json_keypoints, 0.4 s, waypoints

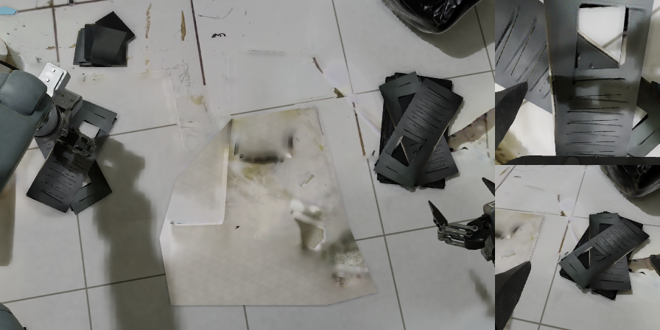R 293 -330 219, 78 22 -58, 28 -96 1, 101. L 503 366 30, 1 -1 -100, -53 -85 0, 101. Camera 139 45 1331, 21 -2 -98, -11 -99 0
{"right": {"points": [199.7, -357.0, 289.2, 276.4, -272.1, 218.6, 310.3, -388.6, 219.6]}, "left": {"points": [502.3, 367.2, 149.8, 471.1, 314.7, 29.9, 535.4, 417.7, 29.6]}}

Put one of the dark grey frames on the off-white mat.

{"left": {"points": [506.4, 372.2, 148.7, 473.8, 322.1, 28.2, 540.0, 423.8, 29.2]}}
